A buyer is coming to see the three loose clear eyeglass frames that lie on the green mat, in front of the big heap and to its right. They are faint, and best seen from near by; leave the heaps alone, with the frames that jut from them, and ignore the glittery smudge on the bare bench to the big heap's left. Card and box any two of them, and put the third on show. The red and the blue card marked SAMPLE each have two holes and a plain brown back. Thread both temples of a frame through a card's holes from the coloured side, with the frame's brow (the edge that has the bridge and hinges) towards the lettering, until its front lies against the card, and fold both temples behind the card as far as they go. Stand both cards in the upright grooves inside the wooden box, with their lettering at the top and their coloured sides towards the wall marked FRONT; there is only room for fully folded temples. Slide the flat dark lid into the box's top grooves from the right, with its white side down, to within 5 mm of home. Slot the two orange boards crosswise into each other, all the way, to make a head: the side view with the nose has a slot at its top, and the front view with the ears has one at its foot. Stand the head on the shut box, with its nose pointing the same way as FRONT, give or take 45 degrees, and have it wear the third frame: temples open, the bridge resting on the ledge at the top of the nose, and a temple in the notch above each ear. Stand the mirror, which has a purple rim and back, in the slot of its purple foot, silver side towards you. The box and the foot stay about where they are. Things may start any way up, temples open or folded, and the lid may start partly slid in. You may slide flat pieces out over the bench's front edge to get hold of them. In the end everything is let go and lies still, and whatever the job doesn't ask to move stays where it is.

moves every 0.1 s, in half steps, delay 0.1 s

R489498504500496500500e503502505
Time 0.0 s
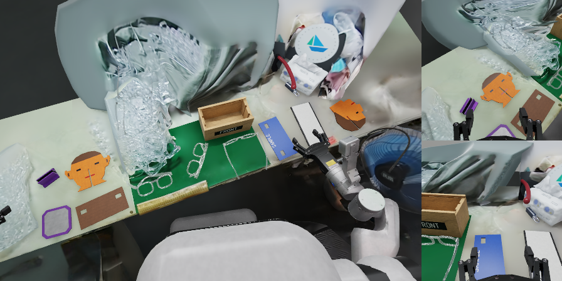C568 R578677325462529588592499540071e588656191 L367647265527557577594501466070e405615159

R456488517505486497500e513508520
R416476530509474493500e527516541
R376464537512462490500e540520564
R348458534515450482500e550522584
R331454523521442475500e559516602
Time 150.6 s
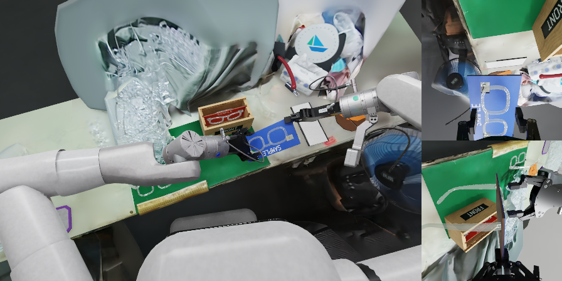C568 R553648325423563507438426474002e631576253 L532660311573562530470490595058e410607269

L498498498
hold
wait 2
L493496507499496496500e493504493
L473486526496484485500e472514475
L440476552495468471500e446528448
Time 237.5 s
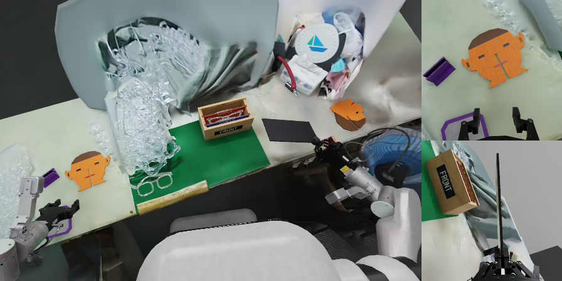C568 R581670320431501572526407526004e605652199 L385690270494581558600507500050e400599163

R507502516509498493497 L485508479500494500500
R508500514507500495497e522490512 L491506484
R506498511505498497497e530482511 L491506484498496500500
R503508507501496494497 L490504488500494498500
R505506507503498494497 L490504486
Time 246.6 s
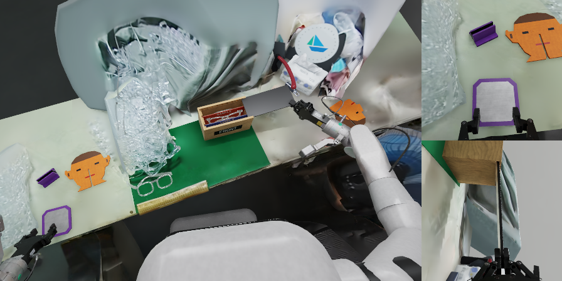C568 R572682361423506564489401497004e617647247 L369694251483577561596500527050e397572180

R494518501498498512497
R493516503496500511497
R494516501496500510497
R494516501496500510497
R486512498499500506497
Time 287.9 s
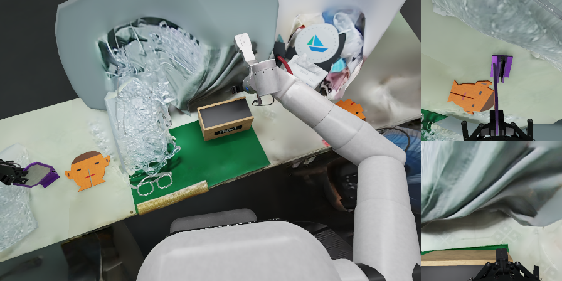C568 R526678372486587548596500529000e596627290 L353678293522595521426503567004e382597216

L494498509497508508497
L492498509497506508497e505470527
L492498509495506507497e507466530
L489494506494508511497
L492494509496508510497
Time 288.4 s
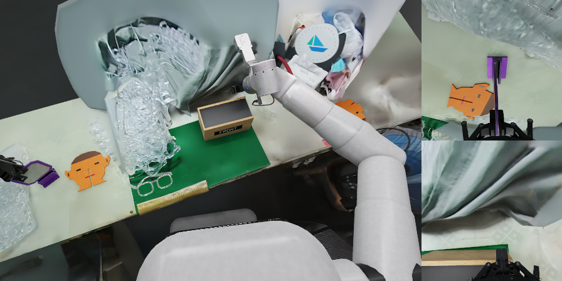C568 R526678372486587548596500529000e596627290 L352678295518597516430501572004e383593221

L497496506497506506497
L497498504e505482515
Le505484509
L492498499
L496498501
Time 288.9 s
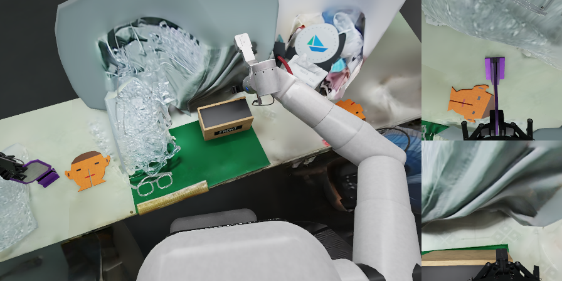C568 R526678372486587548596500529000e596627290 L352678295516598514432501574004e384590224

L497498504
hold
hold
hold
hold
hold
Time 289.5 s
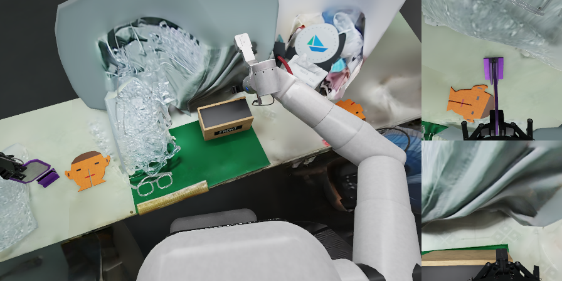C568 R526678372486587548596500529000e596627290 L352677296516598514432500574004e384590224

L500508500
L500516500502498500497
L500520498
L504520499e504490511
L504518499e505488515
L497508495
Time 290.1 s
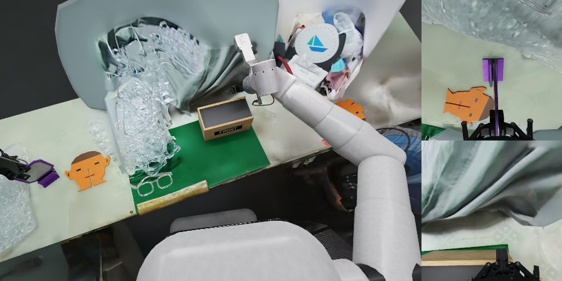C568 R526678372486587548596500529000e596627290 L352681296516598515432500573004e384590225

L498506500
L500508502
L502512500
L502510500
L502510500
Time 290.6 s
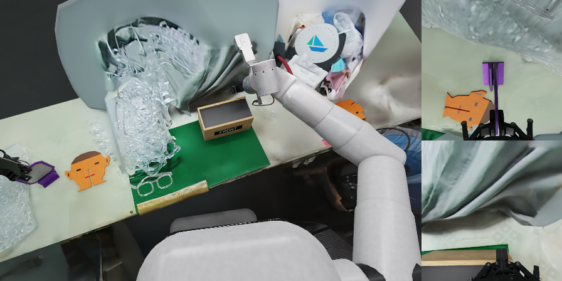C568 R526678372486587548596500529000e596627290 L351684296515598515432500573004e384590226

L502510500
L502510500
L502508502
L500506502
L500506500
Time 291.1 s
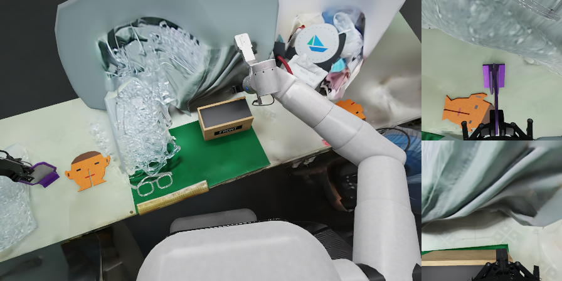C568 R526678372486587548596500529000e596627290 L352686296515598515432500573004e384590227

L500508500
L502510500
L502510500
L502506502
hold
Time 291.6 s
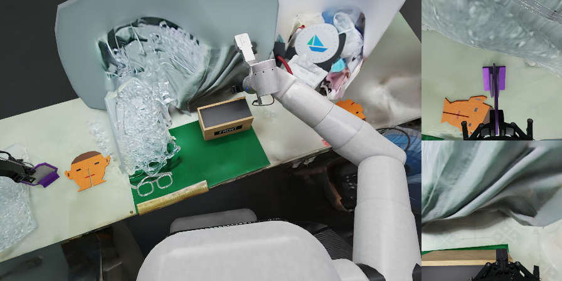C568 R526678372486587548596500529000e596627290 L352688296515598515432500573004e384591228

hold
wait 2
L502500500500498500514
L500500500500498500508
L502500498500500498506
L500500498
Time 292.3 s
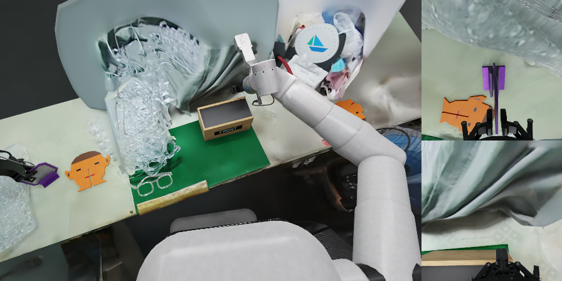C568 R526678372486587548596500529000e596627290 L352688296515598515432499573012e384591228

hold
hold
L498490498500500500505
L497480495500500500505
L496472497
L496470497
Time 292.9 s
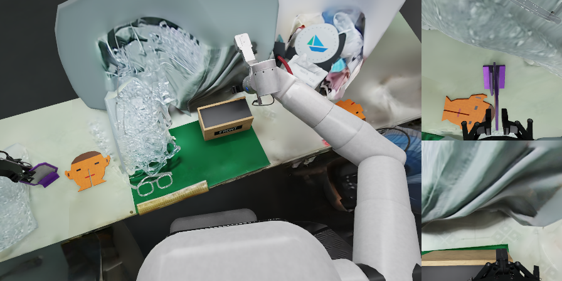C568 R526678372486587548596500529000e596627290 L351685295516598515431500573016e384590227

L496470497
L496480497
L498490500
Le503490505
Le503490505
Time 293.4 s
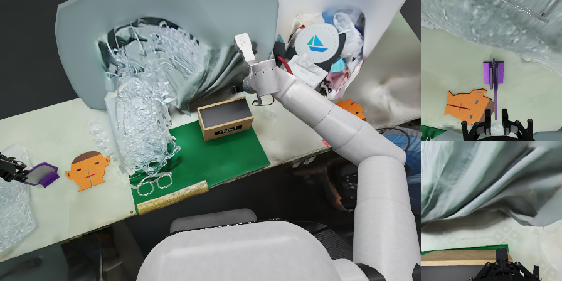C568 R526678372486587548596500529000e596627289 L351681295516597515431500572016e384589225

hold
hold
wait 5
R528500491504514503532
R558500484510526504532
R554504481506520501525
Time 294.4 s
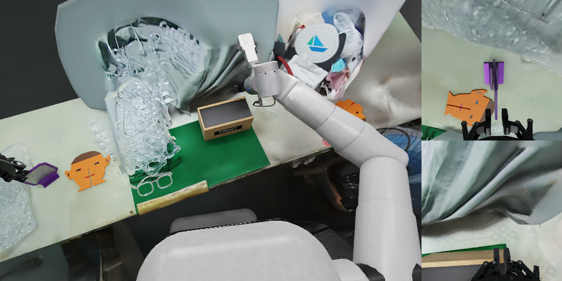C568 R531677371489584553598501519025e599627287 L350680295516598515431500573016e384588226

R554506479506520501507
R563502478510528504500e550490470
R556506481508522501500e543484477
R558504482508520499500
R564496481510526502500
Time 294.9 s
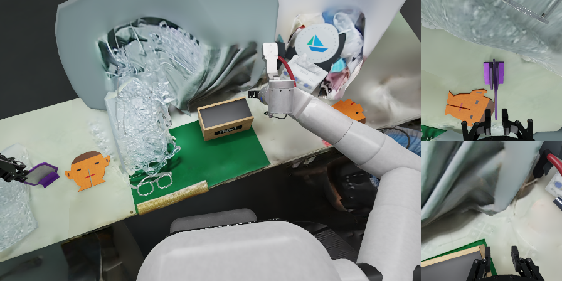C568 R544677367499580560600502500031e609627280 L350680295516598515431500573016e384588226

R554502481506520501500
R554504481508522501500
R565502479510528504500e535480474
R552506479506520501500e532476479
R558502482506520499500
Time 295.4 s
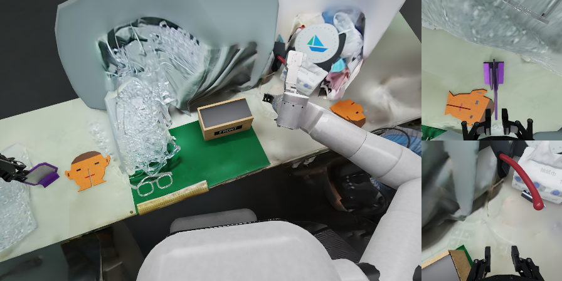C568 R559677362510576564598505479031e617625274 L350680295516598515431500573016e384588226

R564498483510526502500
R558506480508522501500
R558510480506520501500
R567510477508524503500
R569510477506524501500e527476474
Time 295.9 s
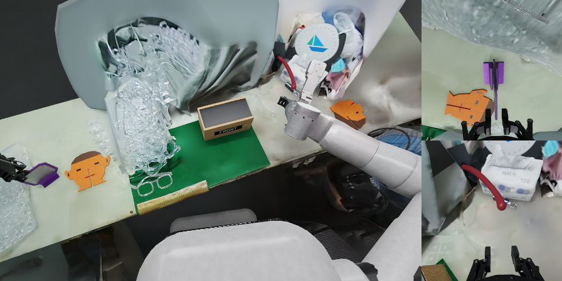C568 R574677358522571567591510459031e623622268 L350680295516598515431500573016e384588226

R569516477504522501500e525474476
R571512480506520501500
R574514480508522501500
R545514484502514500500
R544518483500512500500
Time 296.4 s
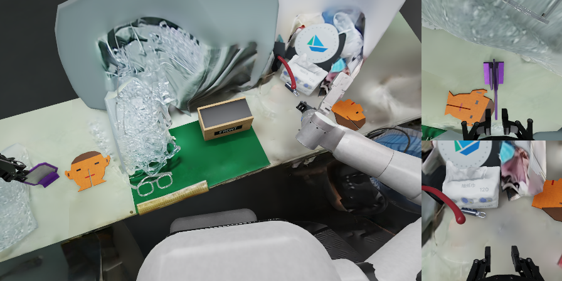C568 R589680353533568566582514445031e628618262 L350680295516598515431500573016e384588226

R558520482502516502500
R575526479504518503500
R549518484502512500500
R550522482500510500500
R558526484500512502500
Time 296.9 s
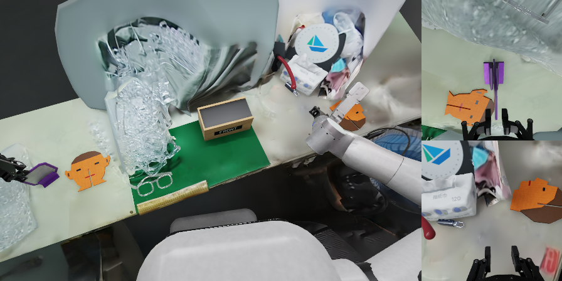C568 R601684350538567564575518437031e631615257 L350680295516598515431500573016e384588226

R575532479500516500500
R547520484500512500500
R549522488496508499500
R560524494496508501500
R578526495496512499500
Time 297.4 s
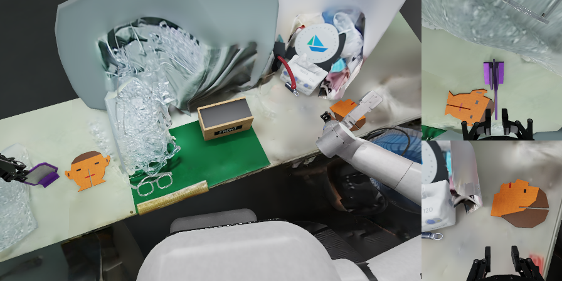C568 R615690347543568559569518429031e633613254 L350680295516598515431500573016e384588226

R551516497498508498500
R547512508492502497500
R555512522486498498500
R566506530488500498500
R545502522494500499500
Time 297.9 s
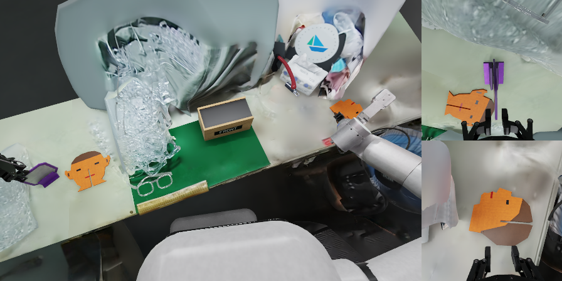C568 R630694350546572553568511427031e633612253 L350680295516598515431500573016e384588226

R528502523492498499500
R522502526490494498500
R520496528492496499500e493498517
R516498523494496499500
R510496522496496499500
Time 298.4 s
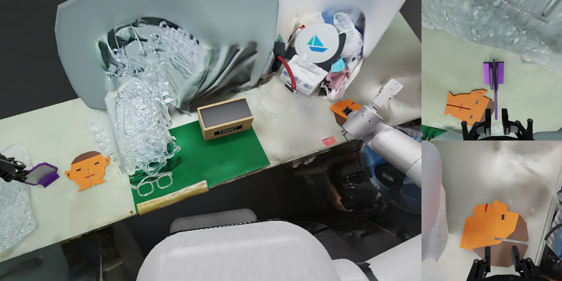C568 R636695355545575549570504429031e632612255 L350680295516598515431500573016e384588226

R509496518496498499500
R508500514496498499500
R508500514496496499500
R508500514
R506498513496498499500
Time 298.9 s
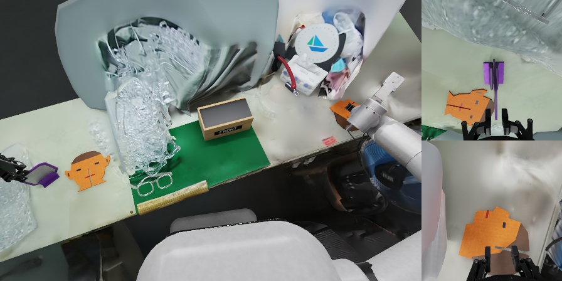C568 R639695358545576547572501430031e631612257 L350680295516598515431500573016e384588226

R501500508
R497498506
hold
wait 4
R516510523
R537520543
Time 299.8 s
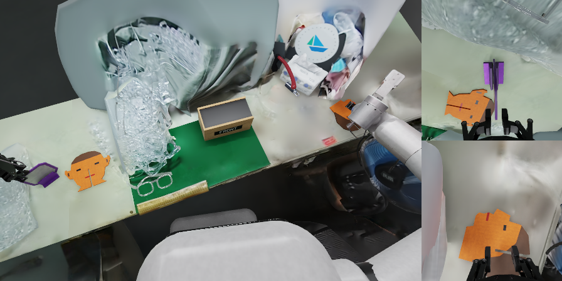C568 R640695360544577546573499431031e630614260 L350680295516598515431500573016e384588226

R546524551
R546524551
R546526551
R544524548502502502500
R534536540
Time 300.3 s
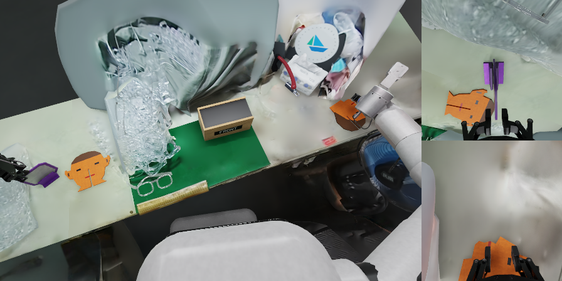C568 R652701373544577547573500431031e623620268 L350680295516598515431500573016e384588226

R527548531
R512542514
R501528504
R498516498
R497512491
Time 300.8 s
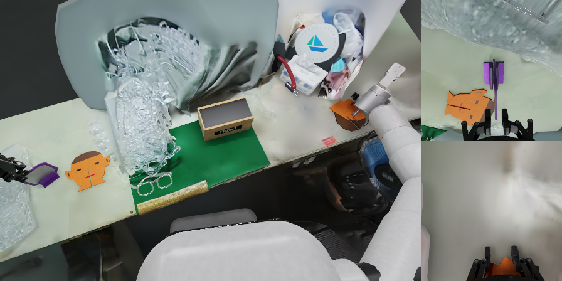C568 R655708377544577547572501431031e617624274 L350680295516598515431500573016e384588226

R493508484
R492504478
R483502467
R477502457
R474504453
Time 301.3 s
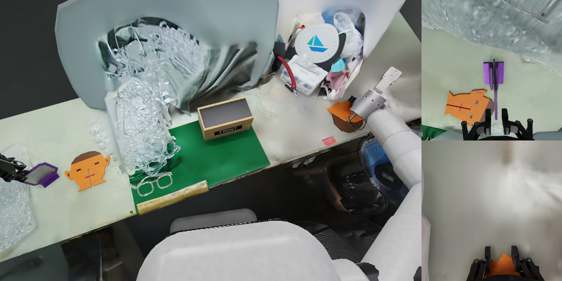C568 R651709372544577547572501431031e621623270 L350680295516598515431500573016e384588226

R476504451
R476504451
R476504451
R474504451
R474504451
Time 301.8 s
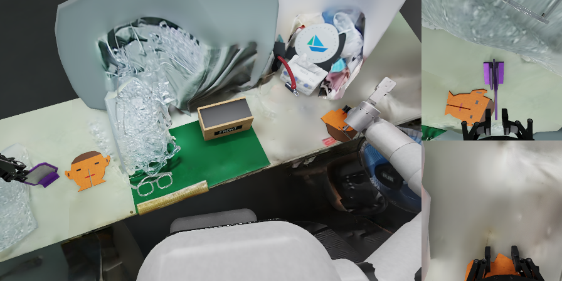C568 R643709361544577547572501431031e627620263 L350680295516598515431500573016e384588226

R479504460
R484504465
R489504472
R492504476
R500490488
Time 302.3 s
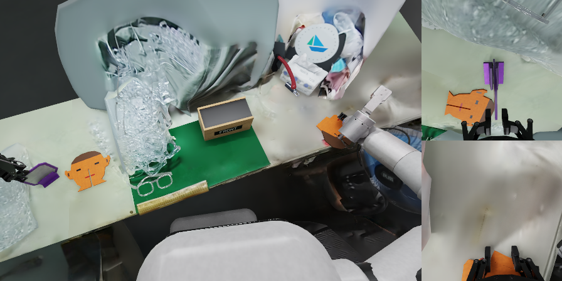C568 R638709355544577547572501431031e630617258 L350680295516598515431500573016e384588226

R508474499
R496458489500500498495
R476450474500500498495
R459460458
R457470454
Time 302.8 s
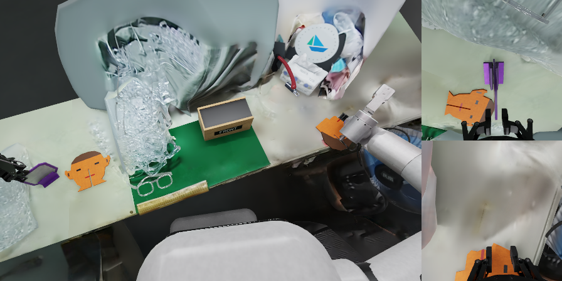C568 R634700350545577546572500431027e632613255 L350680295516598515431500573016e384588226

R461480455
R479490470
R484492475
R484492473
R482494473
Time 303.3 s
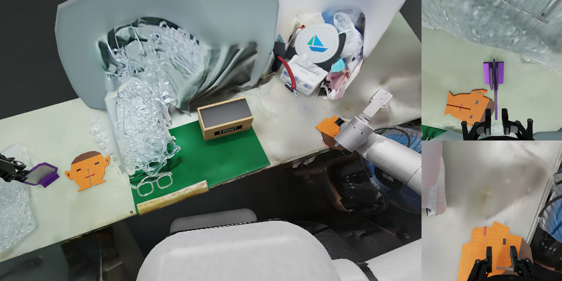C568 R626696342544576547572500431027e634609252 L350680295516598515431500573016e384588226

R488496478
R491496482
R493496484
R493498484
R493498484
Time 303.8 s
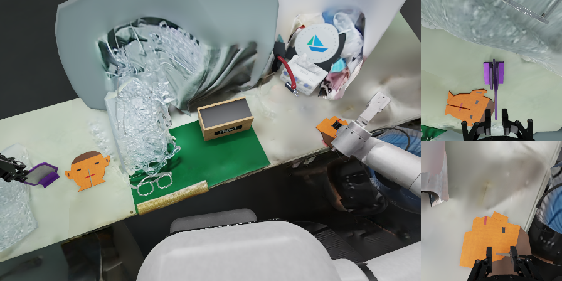C568 R623695339544577547572500431027e635608250 L350680295516598515431500573016e384588226

R495498485
R496498489
R501500492
R503502494
R505502497
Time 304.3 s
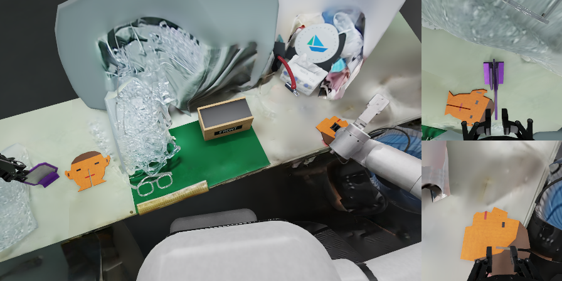C568 R622694337544577546572500431027e635608250 L350680295516598515431500573016e384588226

R503502496
R503502496
R503502496
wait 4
R497500504e500500500
R492504511504498503500e500504500
R484508522509494508500e500508498
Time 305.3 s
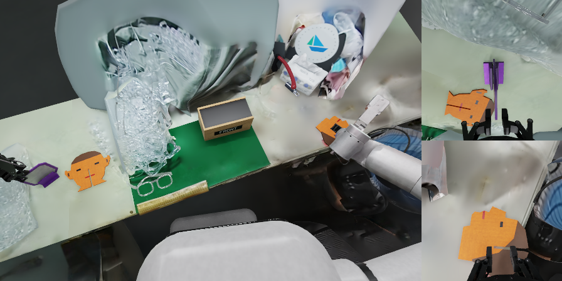C568 R621694338544576547573501431027e635608250 L350680295516598515431500573016e384588226

R475514528510490512500e499512496
R470518531512488512500e498518498
R464520534514486515500e499522496
R462524534515486517500e497526493
R462524534517484519500e498528487
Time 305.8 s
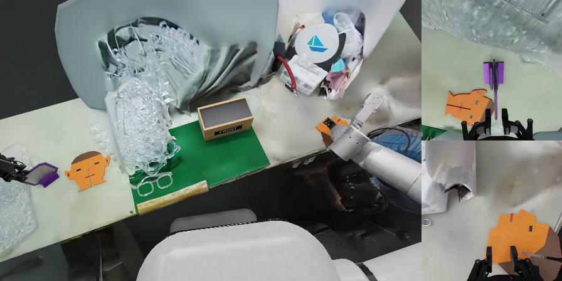C568 R613697348528573563579520442027e635612248 L350680295516598515431500573016e384588226

R464524530519484520500e499530484
R471522525521486520500e498532477
R479518517521486520500e499532471
R490514508521486518500e500528465
R504514499522488516500e499526459
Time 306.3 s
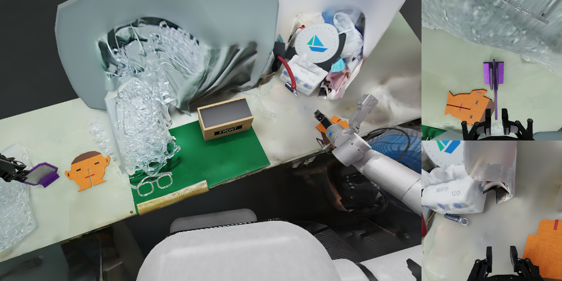C568 R605697357504559580581545463027e635618242 L350680295516598515431500573016e384588226

R516510491522488514500e500524453
R528504480522490512500e501518449
R542502469521490510500e501512445
R552500458519490505500e500506443
R559496451516492501500e500500443
